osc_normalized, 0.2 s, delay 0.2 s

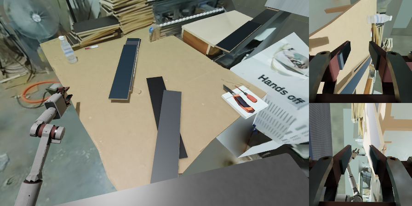R 116 -123 74, 95 32 0, 0 -1 -100, 35. L 723 329 121, 92 -3 -38, 38 -1 92, 37. Base. Head -12 52. Camera 113 -11 696, 61 -13 -78, -20 -98 0

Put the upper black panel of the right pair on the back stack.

[0.000, 0.000, 0.000, 0.000, 0.000, 0.000, 0.07, 0.001, 0.019, -0.002, -0.006, 0.004, -0.002, 0.07, 0.000, 0.000, 0.000, 0.000, 0.000]
